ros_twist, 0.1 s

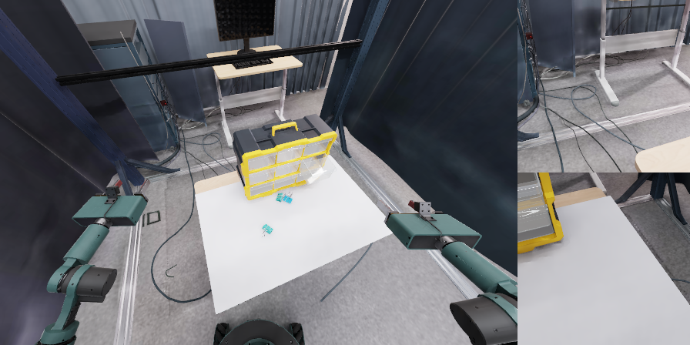R 514 -412 288, 90 1 -44, 0 -100 -2, 86. L 598 415 281, 99 0 -15, 0 -100 2, 86. Base. Camera 261 -2 754, 63 0 -78, 0 -100 0

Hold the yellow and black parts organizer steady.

right_twist: {linear: {x: 0.000, y: 0.000, z: 0.000}, angular: {x: 0.00, y: 0.00, z: 0.00}}
right_gripper: {position: 0.085}
left_twist: {linear: {x: 0.000, y: 0.000, z: 0.000}, angular: {x: 0.00, y: 0.00, z: 0.00}}
left_gripper: {position: 0.086}
cmd_vel: {linear: {x: 0.014, y: -0.047}, angular: {z: 0.09}}
